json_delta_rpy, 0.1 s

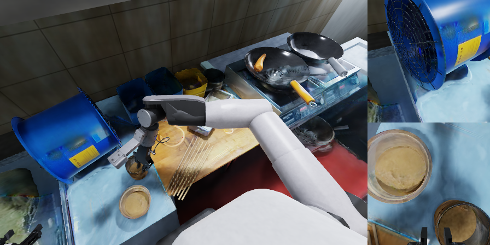R 417 81 91, -15 38 -91, 94 34 -1, 21. L 361 433 184, 73 -30 -61, -36 -93 3, 70. Camera 113 58 746, 51 -29 -81, -49 -87 0

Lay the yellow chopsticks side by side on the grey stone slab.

{"right": {"position": {"x": -3.9, "y": -13.6, "z": 10.5}, "rotation": {"roll": 0.2, "pitch": 0.4, "yaw": -0.1}, "grip": 0.52}}
